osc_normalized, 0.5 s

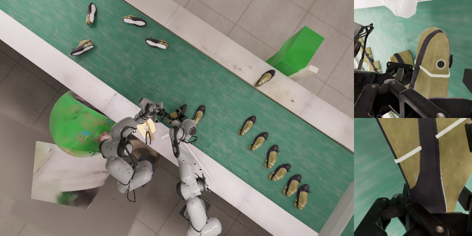R 611 339 77, 22 54 -81, 31 75 59, 73. L 537 363 97, 11 -81 -57, 10 58 -81, 89. Camera 496 260 1511, 5 4 -100, 57 -82 -1

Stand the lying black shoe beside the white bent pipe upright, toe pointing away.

[0.000, 0.000, 0.000, 0.000, 0.000, 0.000, 0.27, 0.009, -0.053, -0.040, 0.000, 0.000, 0.000, -1.00]
